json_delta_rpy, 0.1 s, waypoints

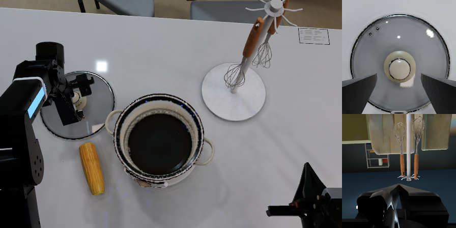R 246 -254 337, 99 -3 -10, 3 100 4, 0. L 535 292 95, 25 8 -97, 25 -97 -1, 68. Camera 146 7 914, 36 -1 -93, -4 -100 0

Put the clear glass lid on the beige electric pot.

{"right": {"position": {"x": -0.8, "y": 0.4, "z": 0.8}, "rotation": {"roll": 0.0, "pitch": -0.1, "yaw": 0.0}}, "left": {"position": {"x": -2.4, "y": 0.2, "z": -5.2}, "rotation": {"roll": -0.1, "pitch": 0.5, "yaw": 0.5}, "grip": 0.82}}
